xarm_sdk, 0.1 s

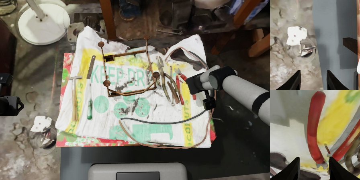R 506 -244 68, 34 4 -94, -34 94 -8, 33. L 400 454 132, 27 -1 -96, -6 -100 0, 30. Camera 183 13 833, 37 -1 -93, -2 -100 0
right.set_servo_cartesian([505.9, -243.9, 68.2, -175.2, 19.2, -158.6])
right.set_gripper_position(315)
left.set_servo_cartesian([400.0, 454.3, 132.4, -179.9, -15.4, -3.6])
left.set_gripper_position(279)

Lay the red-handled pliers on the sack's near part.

right.set_servo_cartesian([507.9, -245.4, 69.3, -175.1, 19.6, -158.7])
right.set_gripper_position(319)
left.set_servo_cartesian([400.0, 454.4, 132.5, -179.8, -15.4, -3.6])
left.set_gripper_position(280)
